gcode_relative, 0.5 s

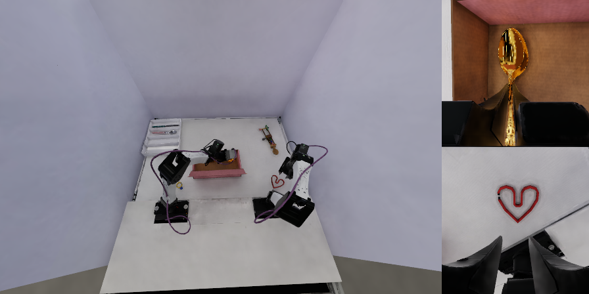R 151 -391 133, 22 -15 -96, -61 -79 -1, 36. L 320 -44 38, 24 -68 -70, -96 -8 -26, 5. Camera -167 16 957, 54 -3 -84, -3 -100 1

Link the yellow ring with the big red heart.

T1 G91 G1 X0.0 Y0.0 Z0.0 A0.0 B0.0 C0.0 S35.9
T2 G91 G1 X0.3 Y-0.2 Z-0.1 A0.1 B0.1 C0.0 S19.8
